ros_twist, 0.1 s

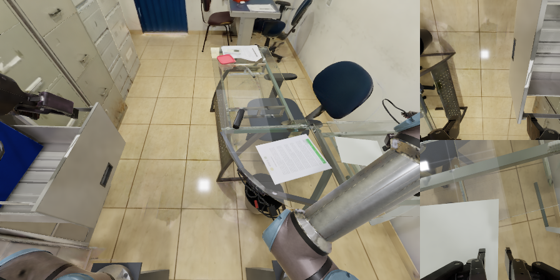R 507 -870 52, 0 1 -100, -24 -97 -1, 28. L 370 358 430, 47 -1 -88, 1 100 -1, 88. Camera 75 -4 732, 58 -1 -81, -1 -100 1

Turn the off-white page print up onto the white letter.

right_twist: {linear: {x: 0.002, y: -0.002, z: -0.011}, angular: {x: 0.00, y: 0.00, z: 0.00}}
right_gripper: {position: 0.029}
left_twist: {linear: {x: 0.000, y: 0.000, z: 0.000}, angular: {x: 0.00, y: 0.00, z: 0.00}}
left_gripper: {position: 0.088}
